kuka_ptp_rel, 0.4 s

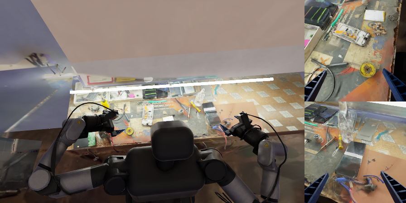R joints 51 -45 -71 -131 64 -65 51, 239 -410 124, 74 31 -59, 39 -92 0, 101. L joints 38 93 44 -126 -44 -54 -29, 297 216 118, 27 -70 -66, -94 -33 -3, 101. Camera -122 40 1145, 46 -2 -89, -9 -100 -2

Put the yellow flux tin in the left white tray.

L: PTP_REL {A1 -3.07, A2 10.30, A3 -14.16, A4 -1.52, A5 3.06, A6 7.84, A7 10.92}
